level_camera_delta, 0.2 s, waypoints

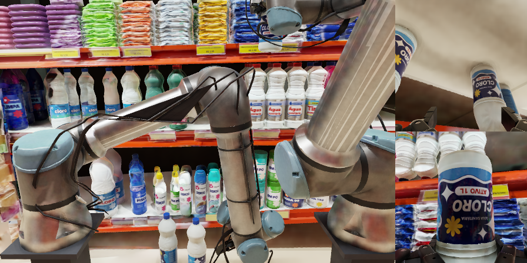R 248 -145 981, 19 26 95, -98 -2 20, 72. L 90 689 922, -41 70 59, -83 -1 -56, 87. Camera 861, -1 24 97, 100 3 0

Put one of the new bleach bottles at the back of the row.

R517478505507505496461 L462502510525464521500
